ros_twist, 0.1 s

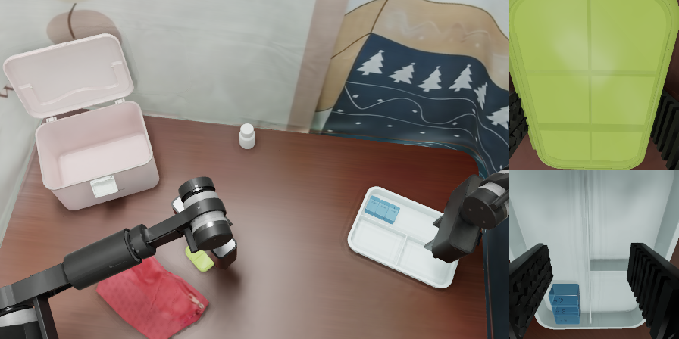R 463 -355 74, 4 12 -99, -94 34 0, 46. L 408 90 15, 0 1 -100, -67 -74 -1, 63. Camera 70 -43 1045, 46 5 -89, 11 -99 0

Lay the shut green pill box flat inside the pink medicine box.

right_twist: {linear: {x: 0.000, y: 0.000, z: 0.000}, angular: {x: 0.00, y: 0.00, z: 0.00}}
right_gripper: {position: 0.045}
left_twist: {linear: {x: -0.003, y: -0.006, z: 0.004}, angular: {x: -0.03, y: 0.00, z: -0.01}}
left_gripper: {position: 0.022}
